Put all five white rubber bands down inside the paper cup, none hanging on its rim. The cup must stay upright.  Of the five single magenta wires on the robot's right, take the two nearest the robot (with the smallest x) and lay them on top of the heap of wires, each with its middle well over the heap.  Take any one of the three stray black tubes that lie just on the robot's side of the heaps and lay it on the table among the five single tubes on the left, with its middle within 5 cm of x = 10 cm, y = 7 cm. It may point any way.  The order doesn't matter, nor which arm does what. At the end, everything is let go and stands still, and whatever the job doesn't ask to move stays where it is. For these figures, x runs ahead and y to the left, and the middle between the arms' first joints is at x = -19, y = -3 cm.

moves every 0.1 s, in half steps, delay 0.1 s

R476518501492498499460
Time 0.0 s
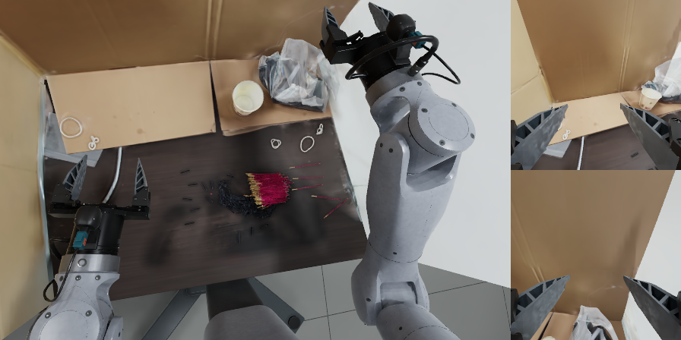C576 R559596329478528594597499523082e589620204 L465630266503529596600501497083e451599128

R452538501486496496460
R449534502488494497460
R451534503486494496464
R447540504484496496477
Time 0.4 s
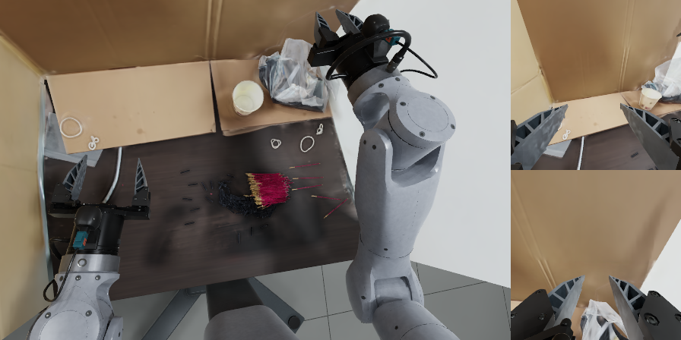C576 R551603329476537590597499526023e586620207 L465630266503529596600501497083e451599128

R437544503482494496491
R456530501488496499500e492494519
R457526503490496499500e496494522
R451538503487496494500
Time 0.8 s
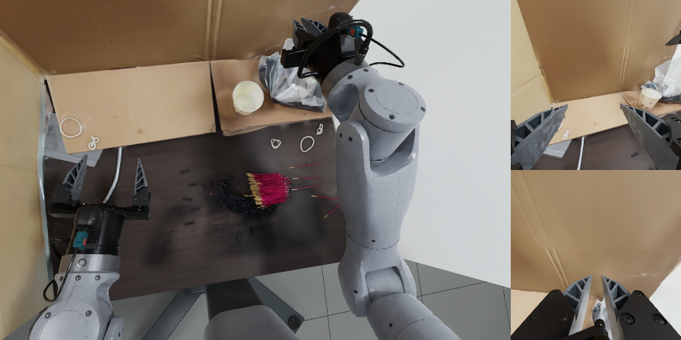C576 R541611329474546585596500529014e584619211 L465630266503529596600501497083e451599128

R439544501483494494500
R461528504489496495500e522482535
R467528506491496493500
R453538505487496494500
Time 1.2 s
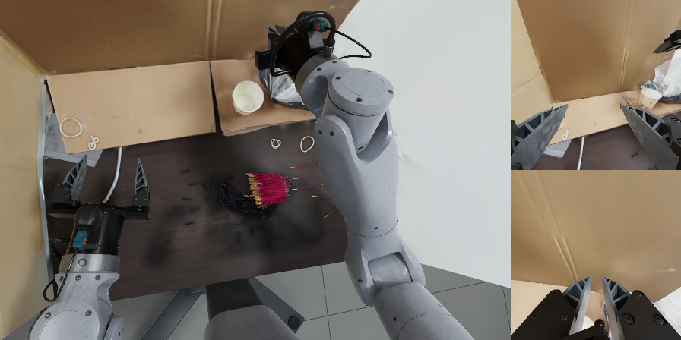C576 R531618329473555579595500532014e585616218 L465630266503529596600501497083e451599128

R439544501483494494500
R459526503489496495500e502480536
R461526506491496495500
R455536505487496494500
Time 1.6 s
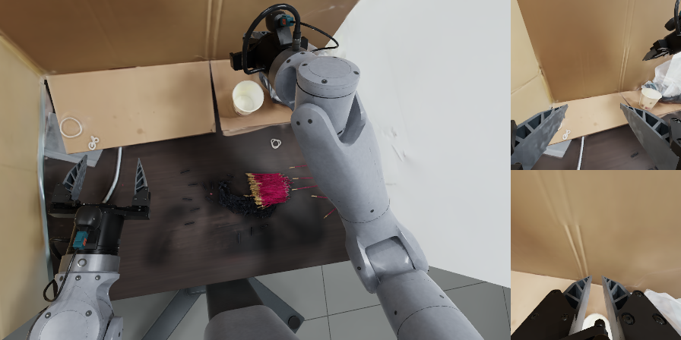C576 R521627329473565571594501535014e582613225 L465630266503529596600501497083e451599128

R438546499482494496500
R458526501490496497500
R460530495488496497500
R453542489484494496500e483480528
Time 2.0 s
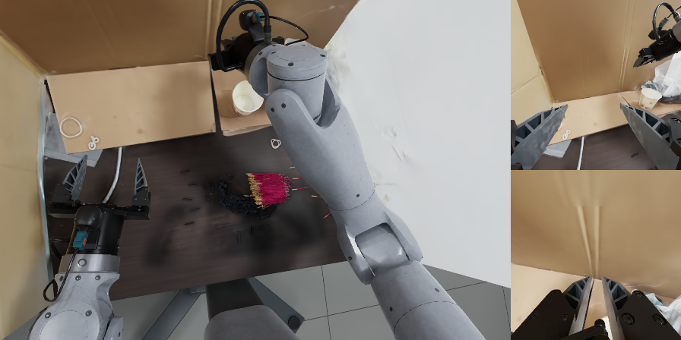C576 R513633329472571564593503537014e578610229 L465630266503529596600501497083e451599128

R445548486483492494500
R468528494489496495500
R470530482485494494500
R467540470479488488500e503460543
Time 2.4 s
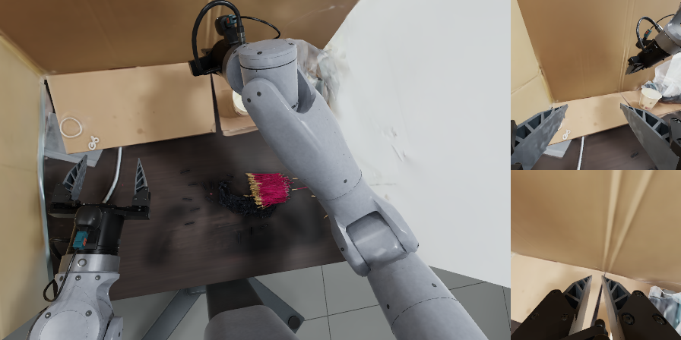C576 R504642325471579554591505541014e575606235 L465630266503529596600501497083e451599128

R476544465478482481500
R489536469480480478500
R500534462479480475500
R505532456479480473500
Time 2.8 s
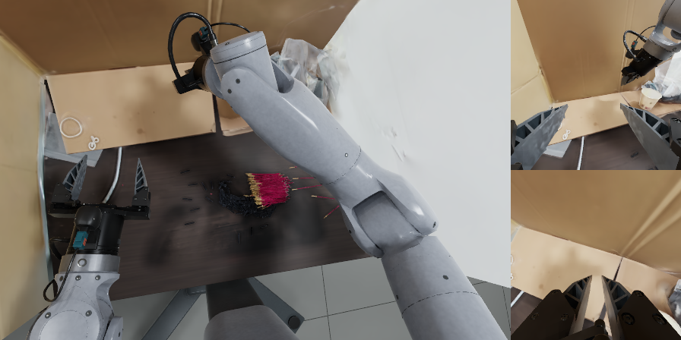C576 R498651314475591533584504553014e576595244 L465630266503529596600501497083e451599128

R515528457481478474500
R519526454481478476500
R531520457481480476500
R535516460481478476500e471388539
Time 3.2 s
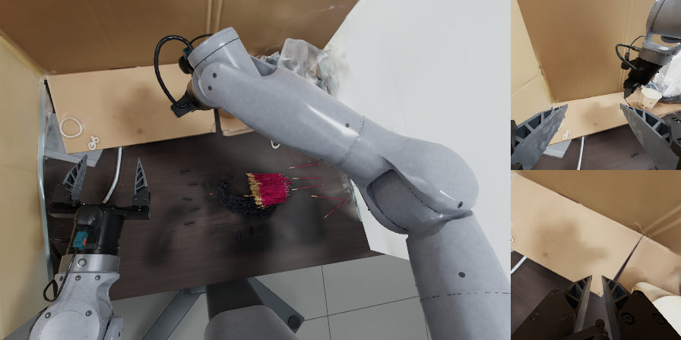C576 R500659301486598513576502566014e575579253 L465630266503529596600501497083e451599128

R543508463484478478500e476396530
R554502468490478481500
R542502471491484487500
R548500469491484487500e495442507
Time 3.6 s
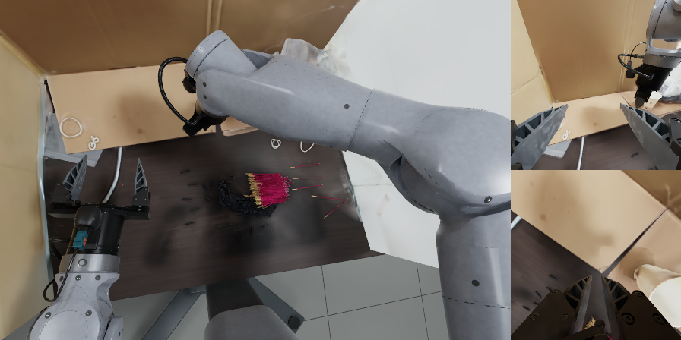C576 R508661292497600500566502575014e573562258 L465630266503529596600501497083e451599128

R556496464489482487500
R564494465487482486500
R540496480493490493500
R544494485495490491500
